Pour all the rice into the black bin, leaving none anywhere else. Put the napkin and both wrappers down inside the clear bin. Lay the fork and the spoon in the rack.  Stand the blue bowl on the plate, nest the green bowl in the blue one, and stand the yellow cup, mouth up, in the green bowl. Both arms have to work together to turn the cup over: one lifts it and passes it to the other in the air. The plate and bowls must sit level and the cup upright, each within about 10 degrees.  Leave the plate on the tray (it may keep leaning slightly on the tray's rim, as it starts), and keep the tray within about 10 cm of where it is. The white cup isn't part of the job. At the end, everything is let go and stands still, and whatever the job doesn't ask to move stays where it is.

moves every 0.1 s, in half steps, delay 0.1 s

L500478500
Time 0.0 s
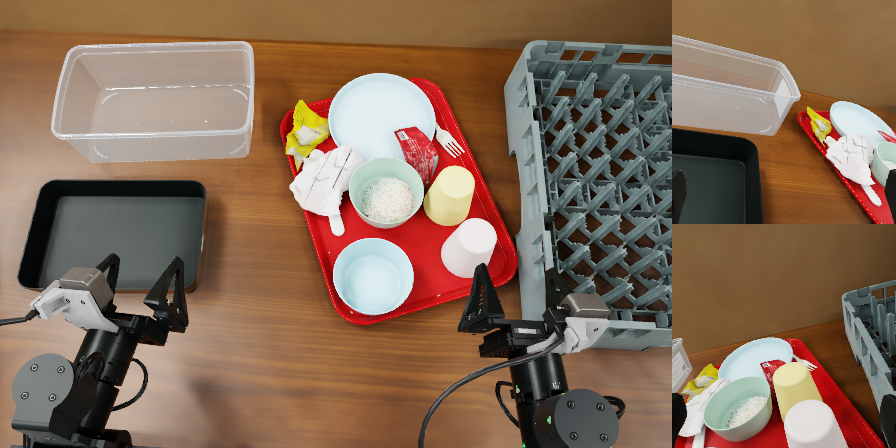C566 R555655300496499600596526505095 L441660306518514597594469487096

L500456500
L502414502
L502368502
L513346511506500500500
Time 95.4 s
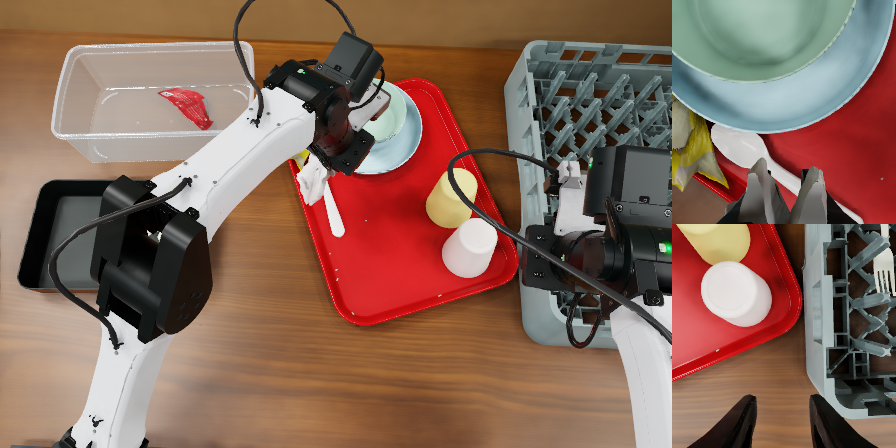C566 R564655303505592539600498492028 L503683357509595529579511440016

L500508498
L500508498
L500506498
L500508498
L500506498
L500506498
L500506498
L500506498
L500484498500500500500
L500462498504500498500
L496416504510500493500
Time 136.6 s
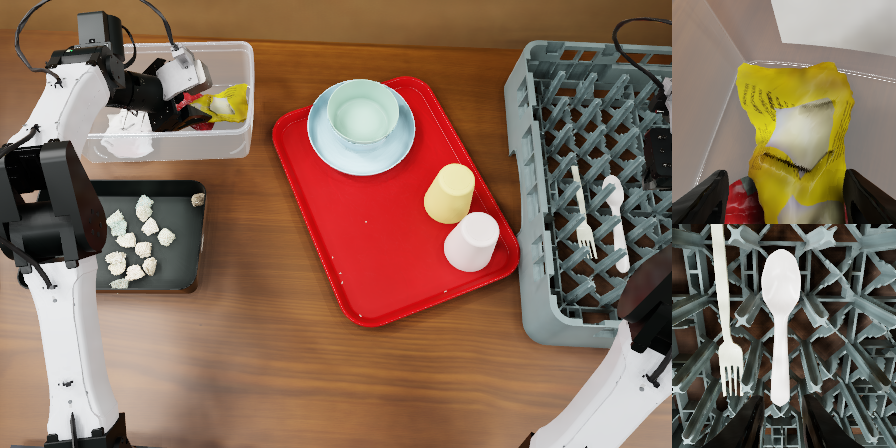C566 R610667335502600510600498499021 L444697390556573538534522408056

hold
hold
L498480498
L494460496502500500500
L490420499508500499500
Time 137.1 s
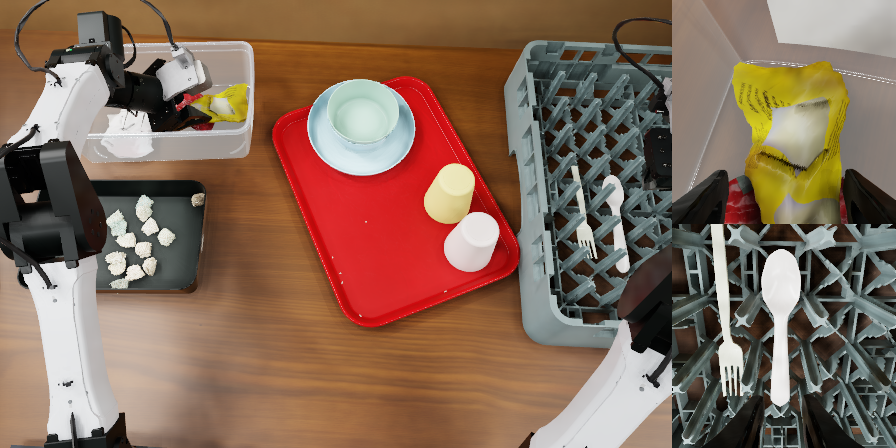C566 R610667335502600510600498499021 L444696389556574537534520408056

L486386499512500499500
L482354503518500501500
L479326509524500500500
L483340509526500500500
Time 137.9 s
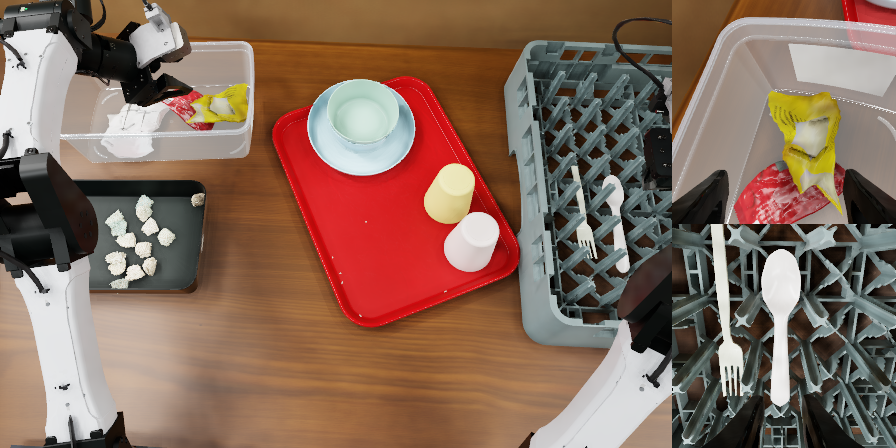C566 R610667335502600510600498499021 L441674388556573540534524409056

L498462498508500497500
L498462500508500497500
L498462498508500497500
L498464498508500497500
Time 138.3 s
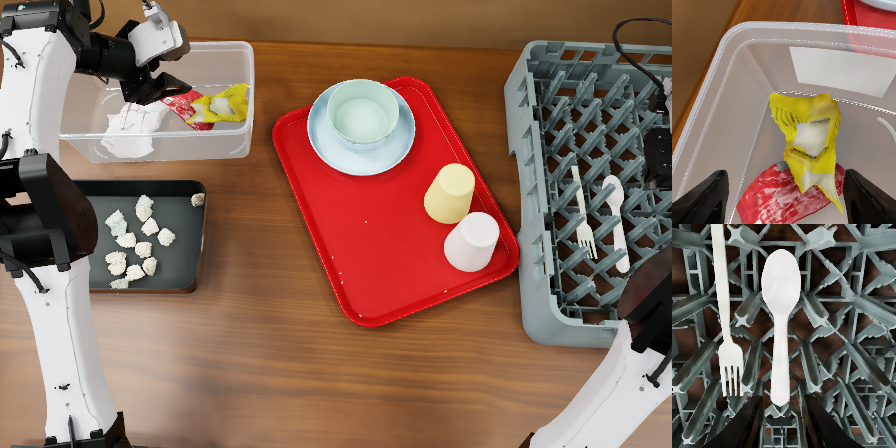C566 R610667335502600510600498499021 L440674388556573540534524409056

L500466498506500498500
L502480498
hold
L502508500
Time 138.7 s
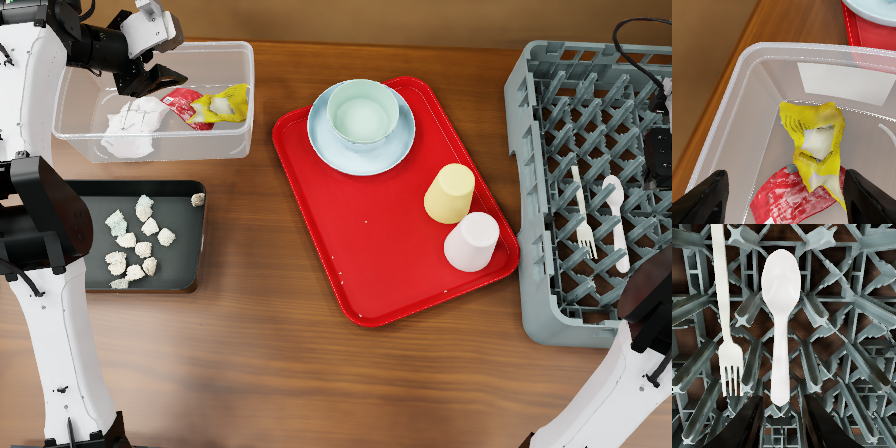C566 R610667335502600510600498499021 L440668388557571542534527410056

L502510500
L502510500
L500510500
L500510500
L502508500
L500508500
L500508500
L500508500
R478502503504498500505 L500508500
R456500507506498500505 L500508500
R411498512510494501514 L500508500
R375478518518492501511 L500508500
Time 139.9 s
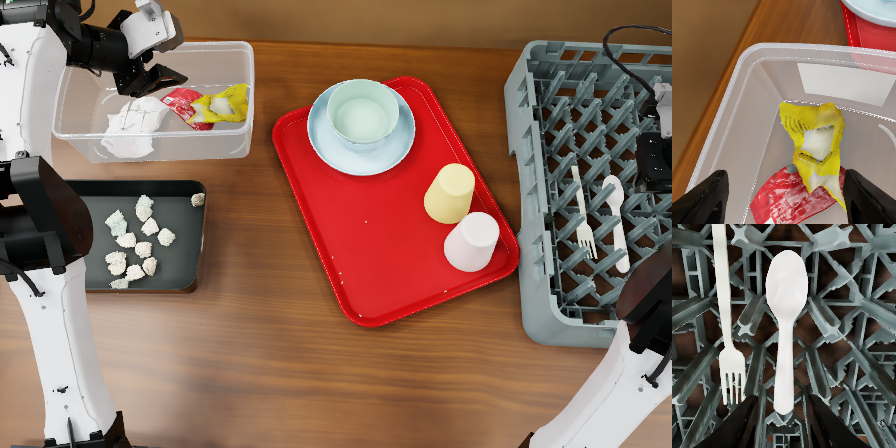C566 R606672337501600509600499501031 L440668388557571542534527410056

R353466521524494502517 L500508500
R349468520526496504512 L500506500
R349478518524498506518 L500506500
R351486513521498509512 L500506500
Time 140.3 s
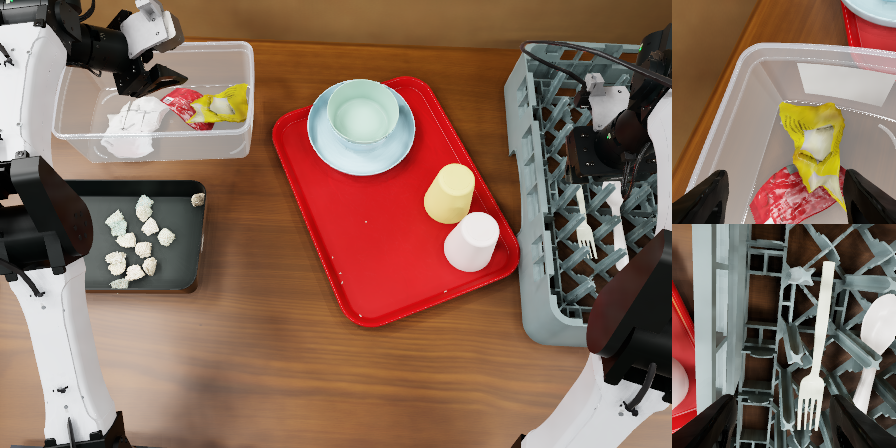C566 R583670342502598522600496509053 L440668388557571542534527410056

R351492513521498509518 L500506502
R353492513523500509513 L500506500
R362498509521500509517 L500504500
R374502506520500507512
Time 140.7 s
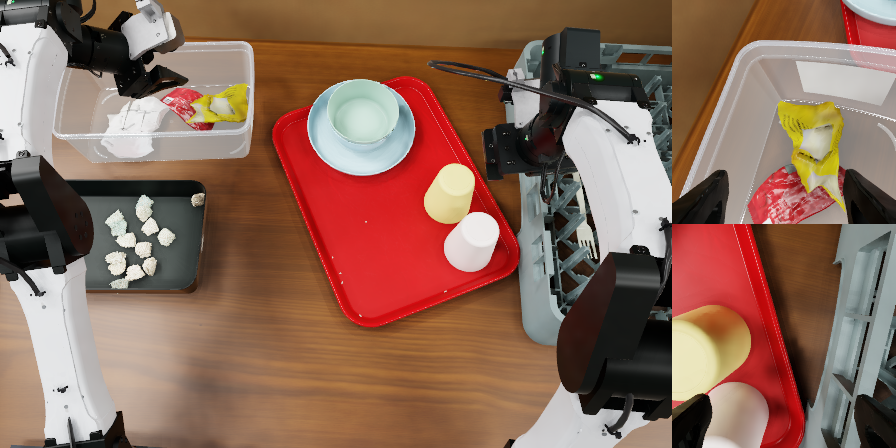C566 R558672347497594533599498515077 L440669388557571542534526410056

R412508500512504505506
R445512493506506504500
R480502493504510502500
R494496492504508500500
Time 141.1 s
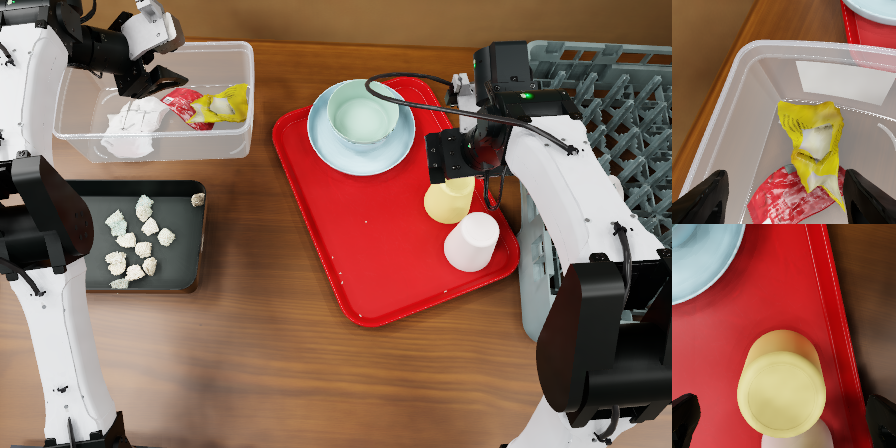C566 R546675348495593537599499516082 L440669388557571542534526410056

R497494492504506500500
R496494492
R496492492
R496490492
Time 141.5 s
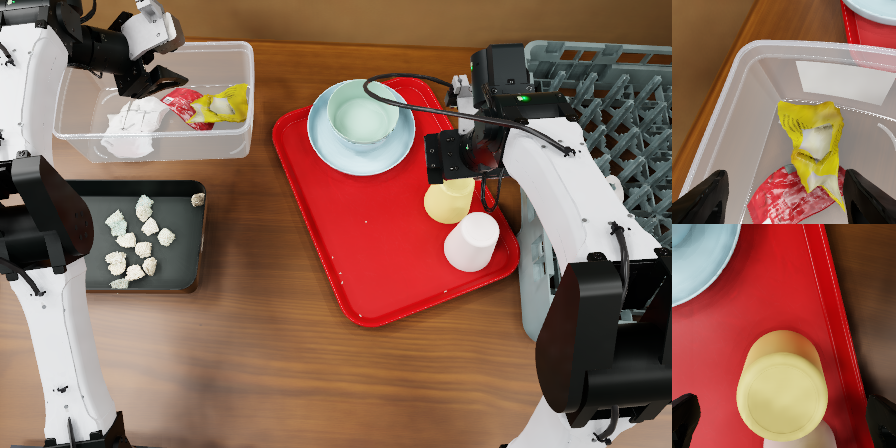C566 R546675348496593537599499514082 L440669388557571542534526410056

R496488494
R498486498
R500490500
hold
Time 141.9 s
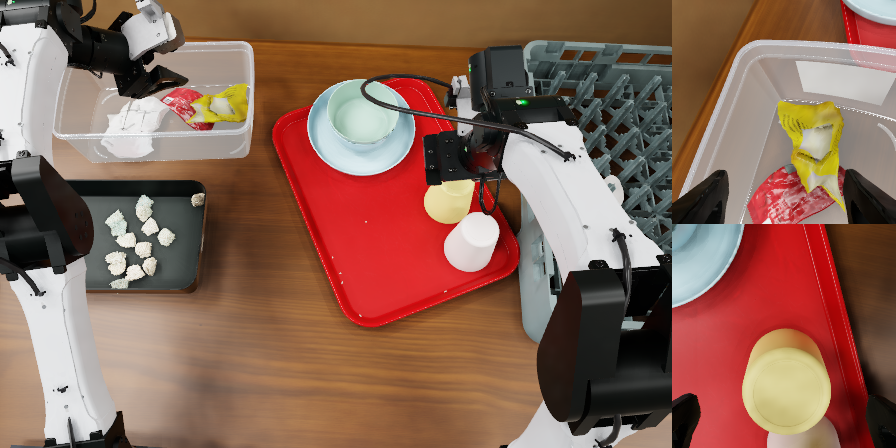C566 R546674347496592539599499513082 L440669388557571542534526410056

hold
hold
R500518500
R502534502
R502550498
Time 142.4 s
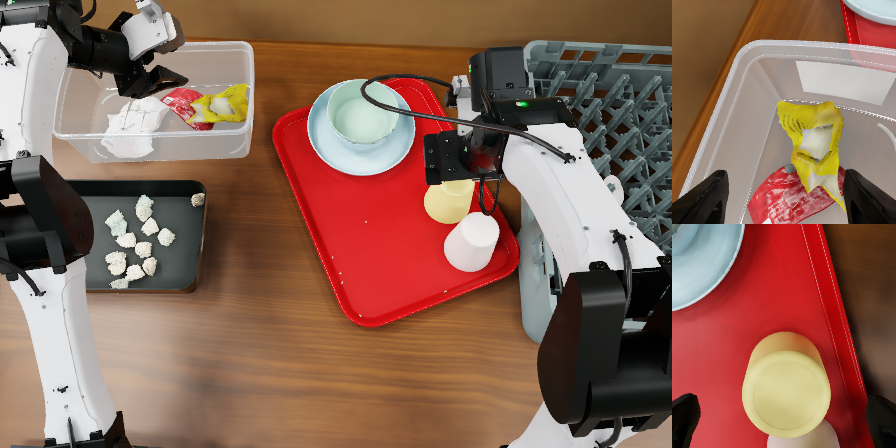C566 R546675347496592540599499513082 L440669388557571542534526410056

R504556498
R504560498
R504564496492500501500
R504564496492500499500
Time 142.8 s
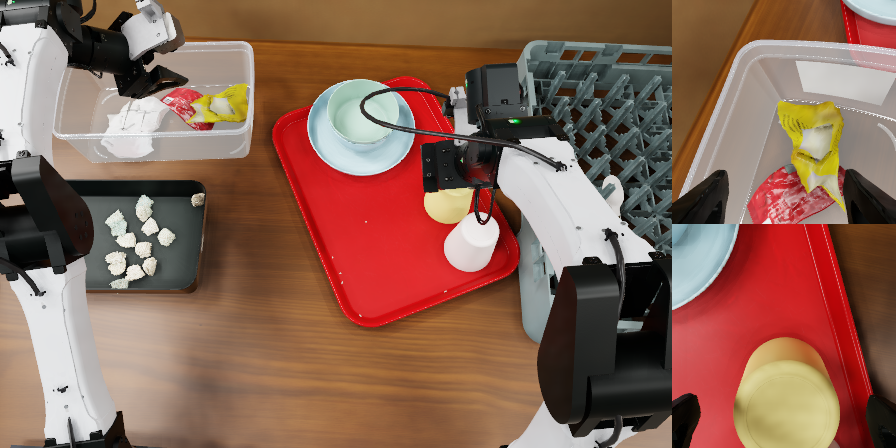C566 R546681348496590543599499513082 L440669388557571542534526410056

R504564494490500499500
R503550492490500499500
R504538494490500501500
R504530496492500501500
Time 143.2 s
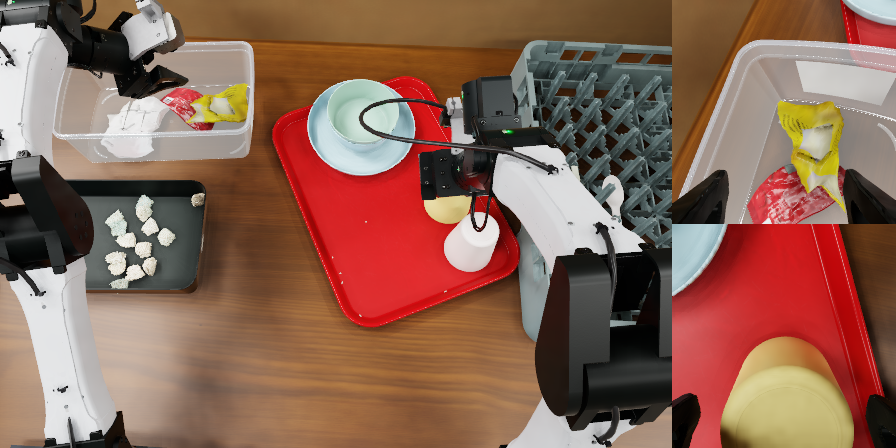C566 R546685347496591542599499513082 L440669388557571542534526410056

R504528498492500501500
R504528498492500501500
R504528498492500501500
R504522498
R502510500
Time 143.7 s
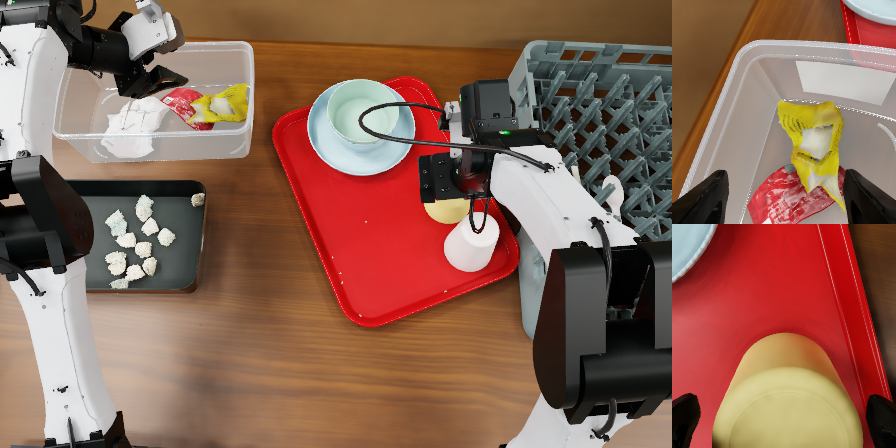C566 R546688347496592539599499513082 L440669388557571542534526410056

hold
hold
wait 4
R500498502502500500495
R500498502502500500495
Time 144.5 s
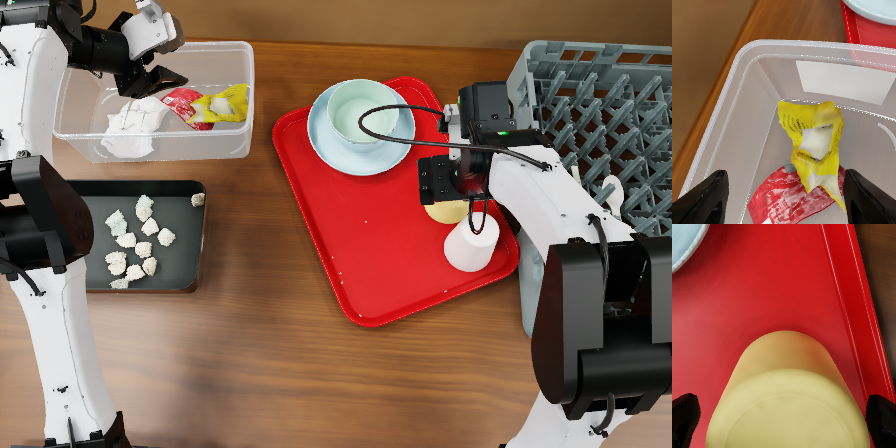C566 R546689347496592538599499513081 L440669388557571542534526410056

R500498502502500500492
R500498502502500500492
R500498502502500500492
R500498502500500500492
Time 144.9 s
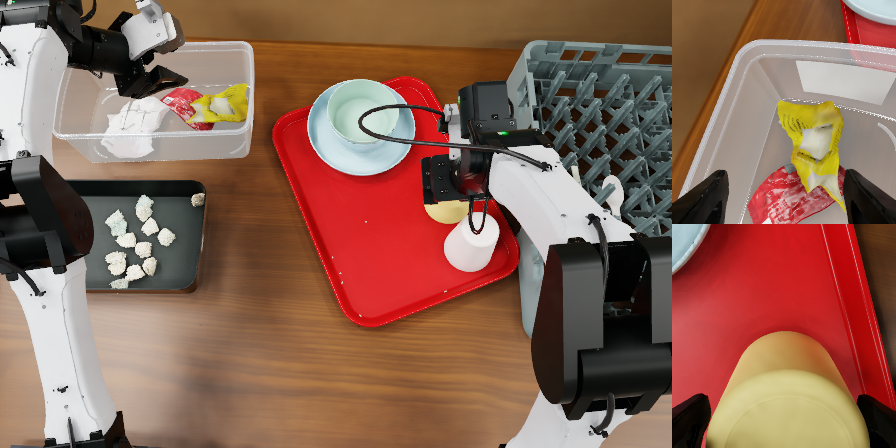C566 R546689347496592539599499513069 L440669388557571542534526410056

R500500500500500500492
R500498500500500500492
R500500500500500500492
R500500500500500500495
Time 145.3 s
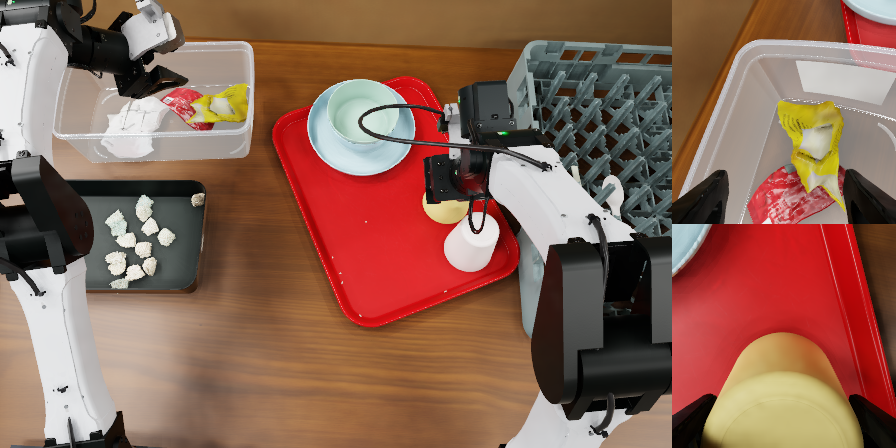C566 R546689347496592539599499513064 L440669388557571542534526410056

R500500500500500500495
R498480504500500500506 L506498494498494498500
R499460508 L509498485498490494500
R493432512 L516486469493478484500
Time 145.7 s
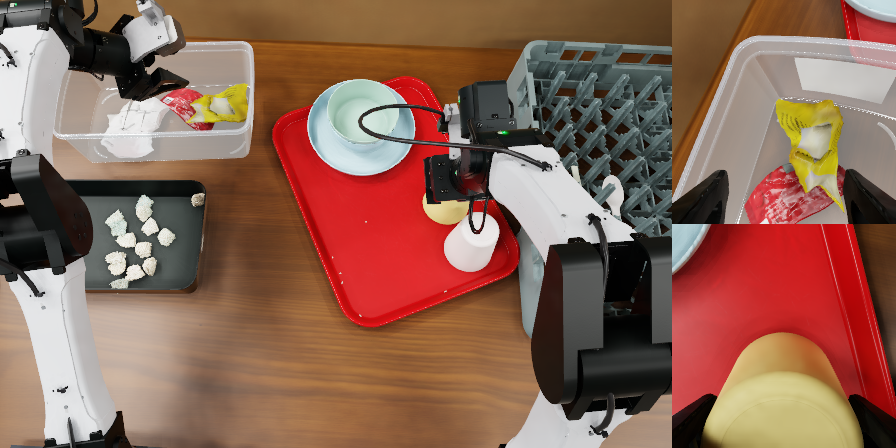C566 R546688346496593536599499513064 L440673387556572541536524410056

R489410521506500500500 L523460458491468479500
R475414512517508513500 L531444450488462471507
R464424500526516524500 L539446447484460467507
R453434487529522540500 L544458443480460461506
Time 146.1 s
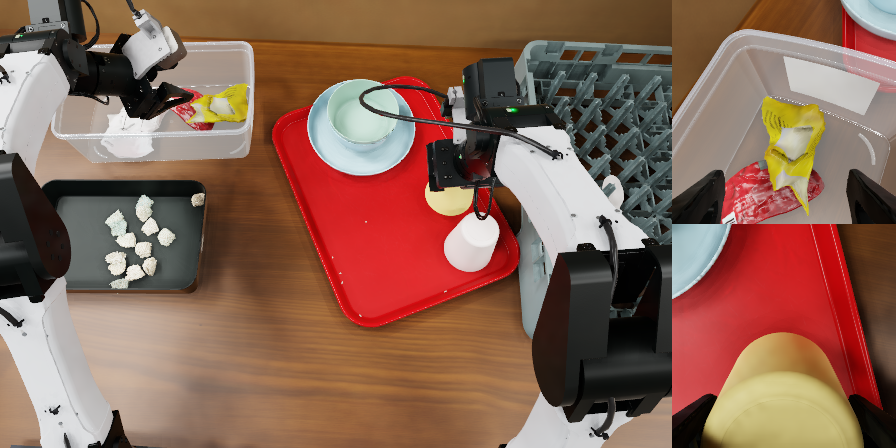C566 R545678349494591541599502510064 L442670381555567549553518417063

R446446473525526552500 L548468441477462457500
R442460468522524559500 L548472439475462453505
R442468464518524563500 L548468441475464451500
R441468462514520565500 L548466441475466449505
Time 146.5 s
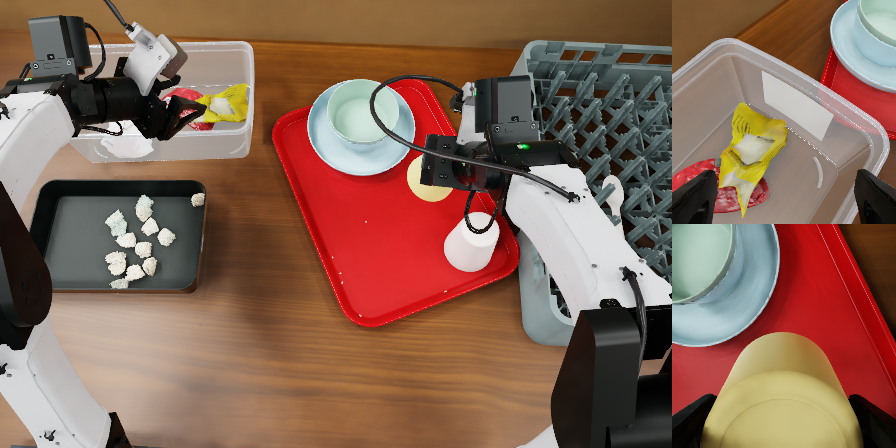C566 R538672346479579558597525501064 L448668372556561555570500429069

R443466462510516567500 L548466441475468449500
R443464462508512568500 L548468441475470448500
R441464460506508568500 L548468441474472446500
R443466458502504568500 L546470439472474444506
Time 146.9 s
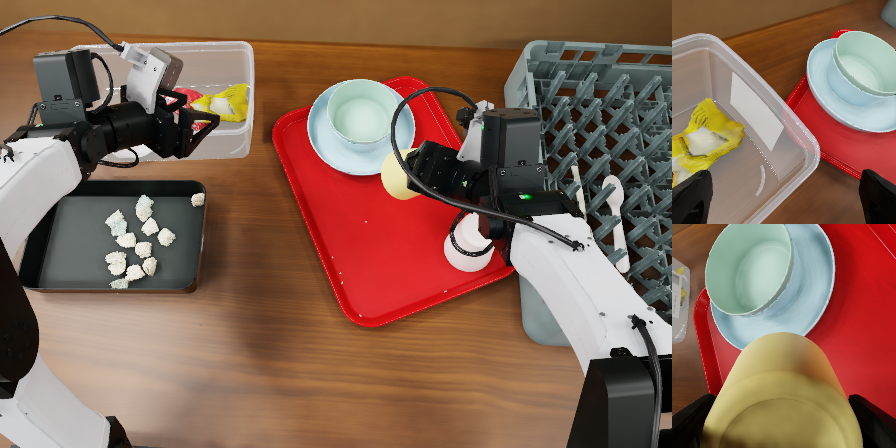C566 R531668343461563567584554499064 L453665364560553560579477442071

R443468458500502566500 L546472439470478444506
R445470457498498566500 L546474439470480442506
R445470455496494564500 L546474439472482442500
R443472454492488563500 L546476437470484442500
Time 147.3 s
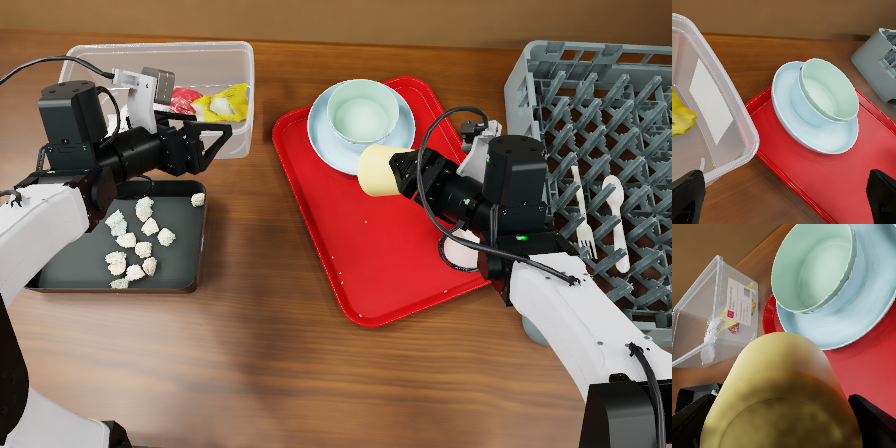C566 R523664339444543571563577503064 L458662355564543563576452456080

R443472454490484561500 L546478437466486442500
R443474452488480557500 L544478439466488440506
R443480452483476555500 L544478441466488440506
R441490450479472551500 L542480439464492440505
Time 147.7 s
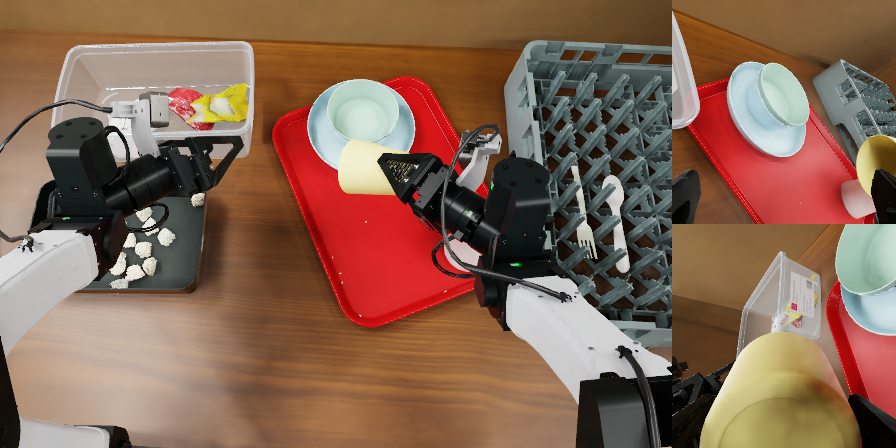C566 R517657336430522568539592510064 L464659346570532564562428469085

R439498450475468548500 L542482439464494440500
R439498450475466544500 L540482439464496440505
R441496450474464540500 L540484439462498440500
R449500453474466532500 L538486439460500440500
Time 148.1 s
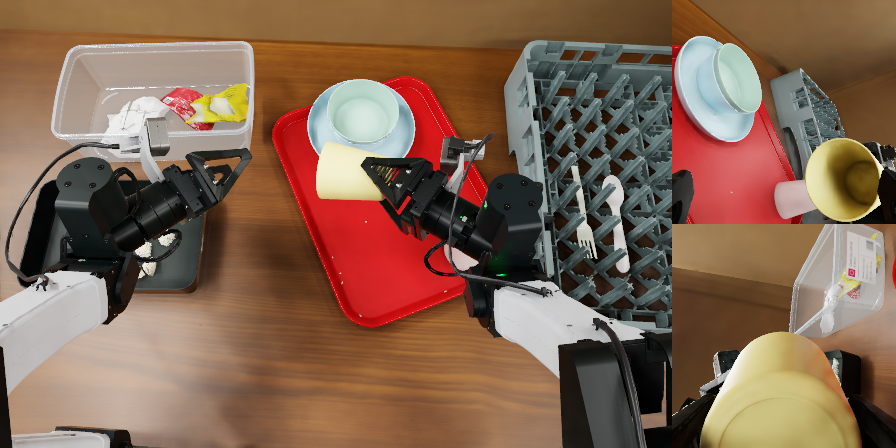C566 R509654331418506557515598512064 L470656336575519563539410481091

R455504459474470526500 L536486442460502440500
R468506466477478517500 L531488450463502446505
R476506473483484511500 L527490456463502452505
R485506479486488507500 L518492471472502466500
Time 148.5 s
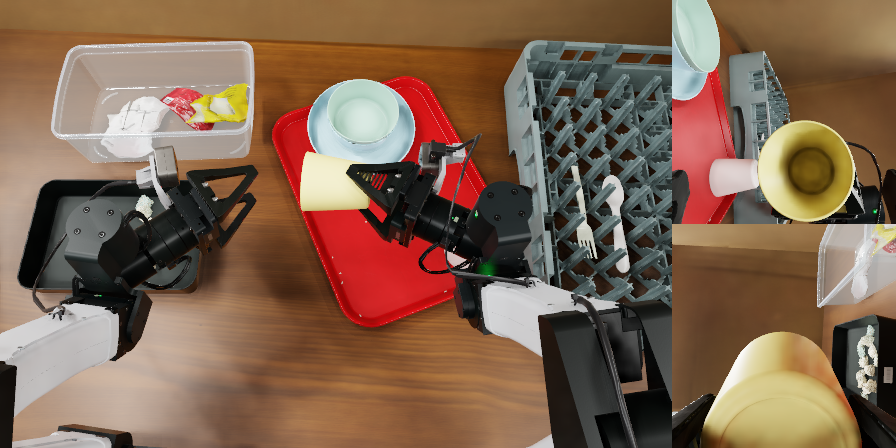C566 R505653328412501547504600506064 L475654328581508558513401495095

R487506485490492505500 L511492483480500475500
R487506487492494503500 L506492494489498485500
R489506489496496502500 L504496496493498490500
R489506489 L502498498496498494500
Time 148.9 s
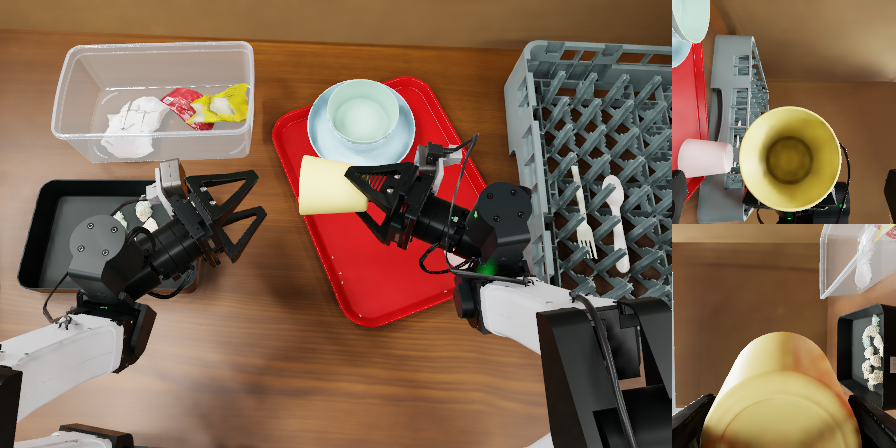C566 R504653327411500545502600504064 L476653326582505557504400503095

R493508490 L502498498
R496506494
L502498498
L502496500
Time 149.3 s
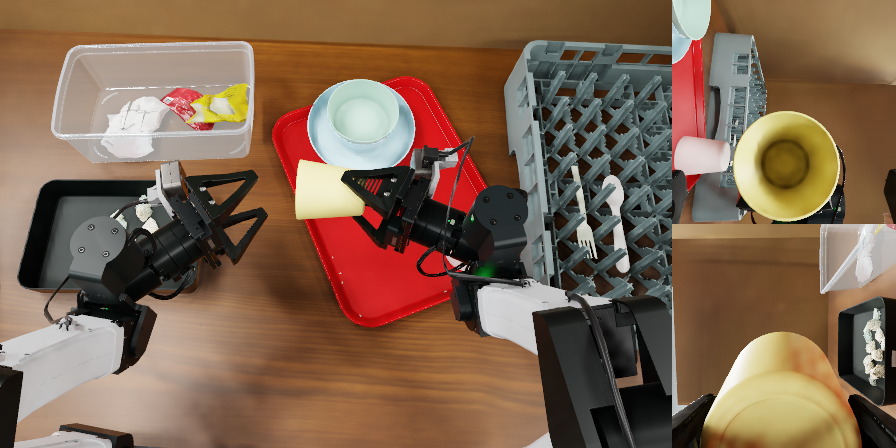C566 R503654326410500544502600502064 L477654325582505557503400505095

hold
hold
hold
hold
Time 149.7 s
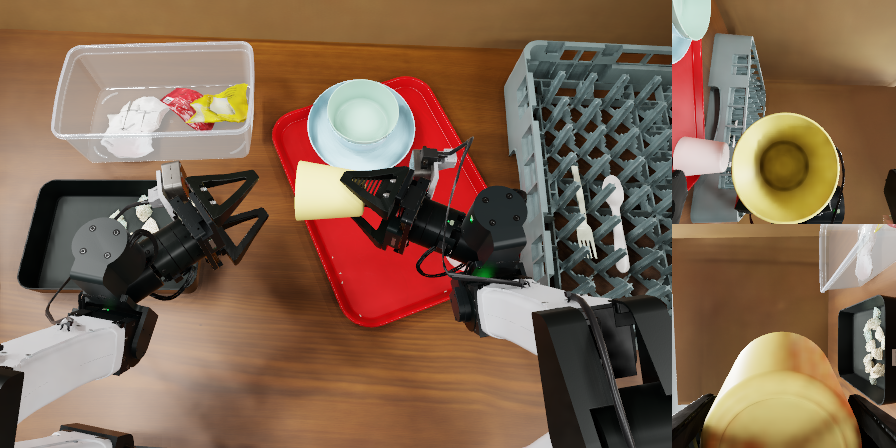C566 R503654326410500544502600502064 L477654325581505558502400505095

hold
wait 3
L516500507
L531502514
L542502523
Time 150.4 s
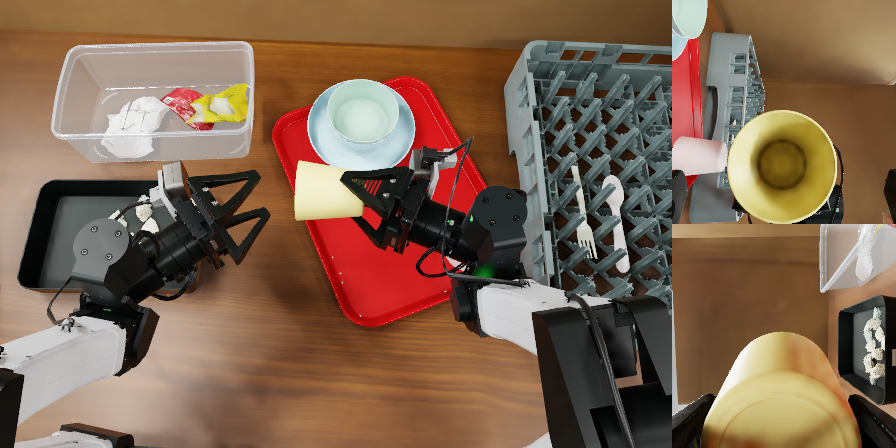C566 R503654326410500544502600502064 L479653325582504557502400504095

L542502535500498502500
L540492538
L540492534
L536494530
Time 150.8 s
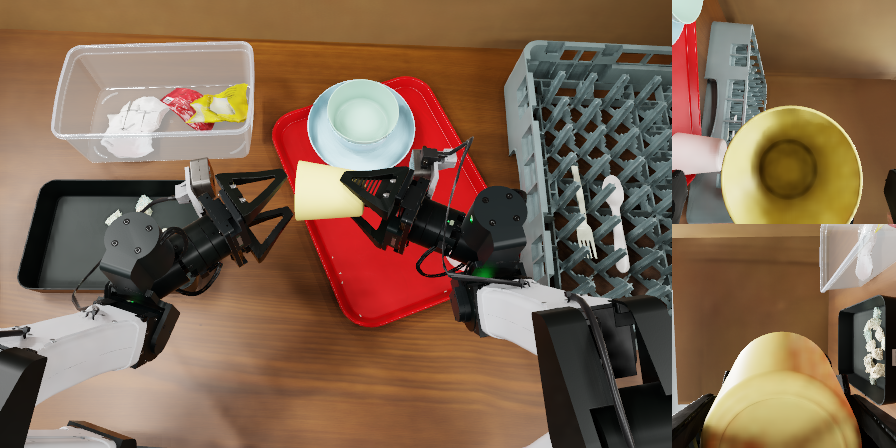C566 R503654326410500544502600502064 L487654327583505556503400505095

L534494528
L524492527
L518492525
L512494523
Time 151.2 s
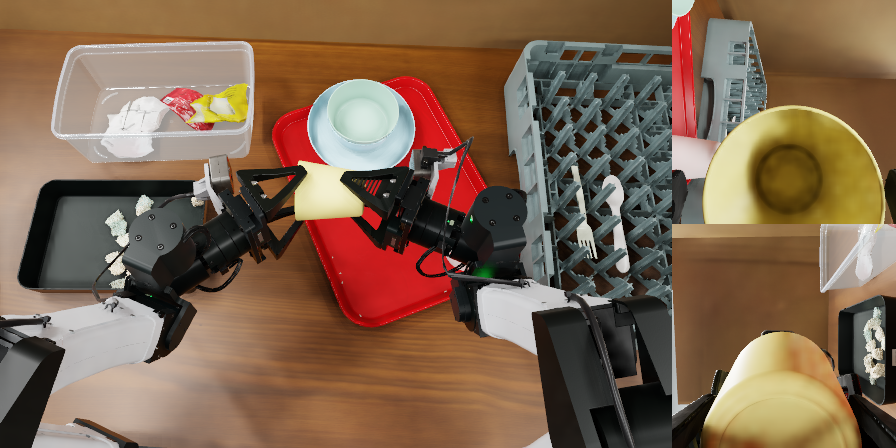C566 R503654326410500544502600502064 L491654328582505556503400505095

L509494521
L507494520502498500495
L507494518502498500495
L505494516502500500492
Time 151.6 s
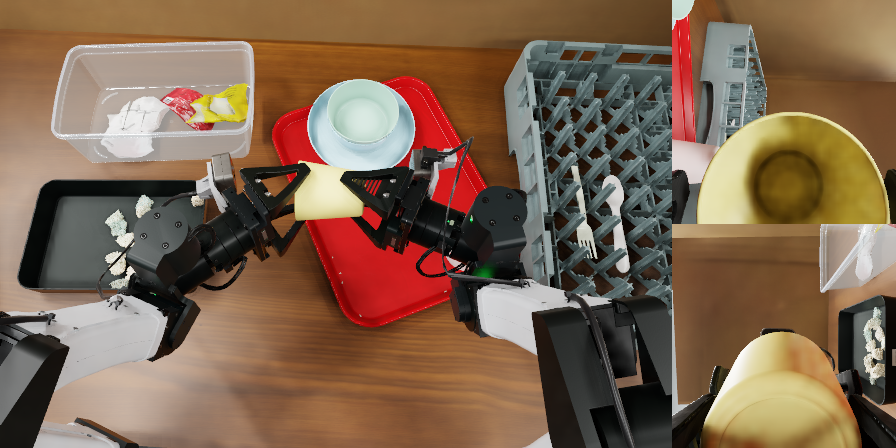C566 R503654326410500544502600502064 L492654329582505557503400505091

L505494516502500500492
L505494516502500500492
L503496512502500500492
L500500506502500500492
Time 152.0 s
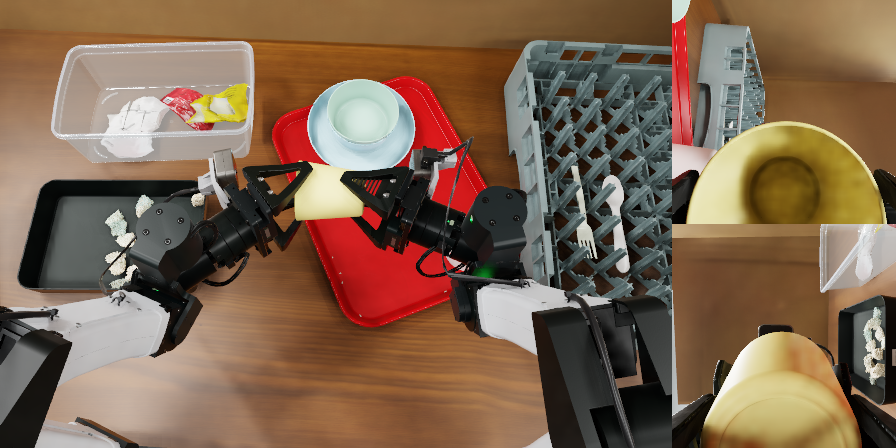C566 R503654326410500544502600502064 L493654330582505557503400504079

L500500504500500500492
L500500502500500500492
L500498502500500500495
L500498502500500500495
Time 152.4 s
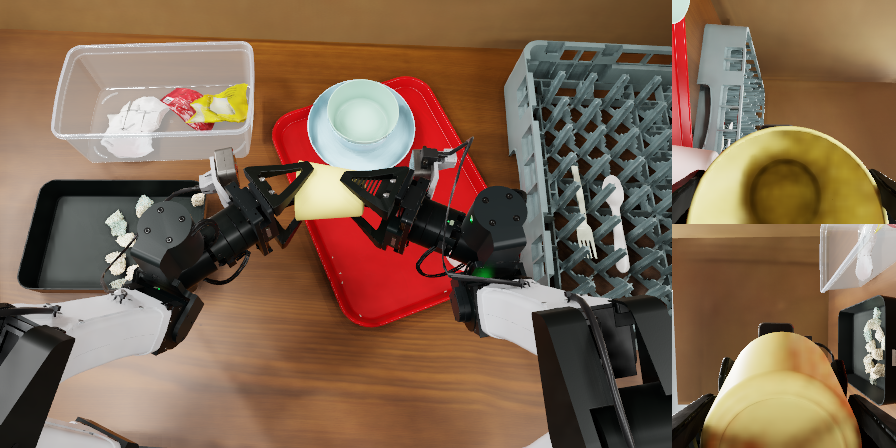C566 R503654326410500544502600502064 L493654330582505557503400504075

L500498502500500500506
hold
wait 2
R500500500500500500525
R500500500500498500525
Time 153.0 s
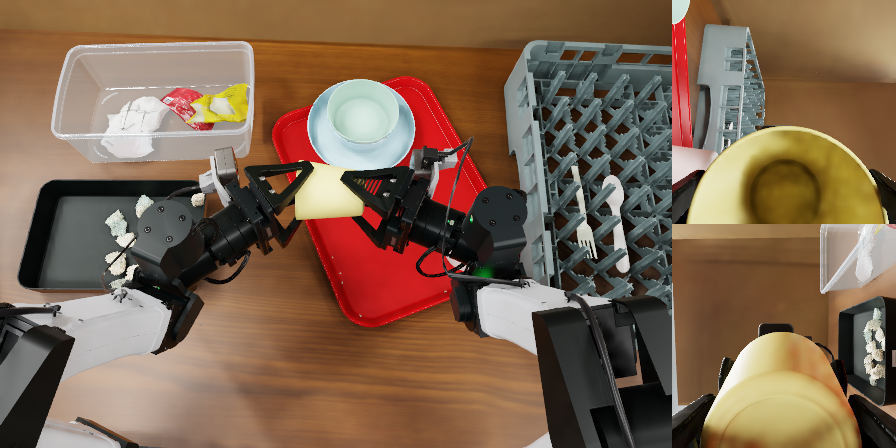C566 R503654326410500544502600502074 L493653331582504557503400504075

R500500498500498500514
L498504498
L498504498
L500504498
